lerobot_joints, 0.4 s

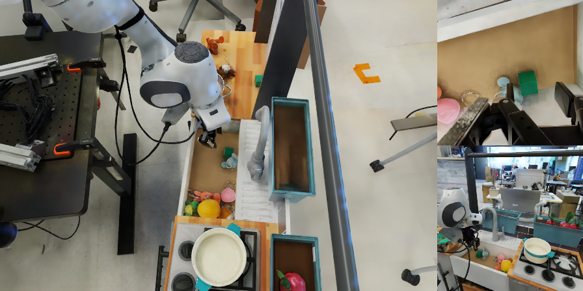R joints 2 66 -5 -92 -1 165 25, 666 -37 1, 12 -8 -99, 40 92 -2, 48. Camera 647 -460 779, 3 45 -89, 100 -8 -1
{"j1.pos": 1.6, "j2.pos": 65.6, "j3.pos": -4.7, "j4.pos": -91.6, "j5.pos": -1.2, "j6.pos": 165.5, "j7.pos": 24.8, "grip.pos": 57}

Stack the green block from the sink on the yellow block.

{"j1.pos": 1.7, "j2.pos": 68.0, "j3.pos": -5.0, "j4.pos": -88.0, "j5.pos": -1.6, "j6.pos": 166.2, "j7.pos": 23.8, "grip.pos": 56}
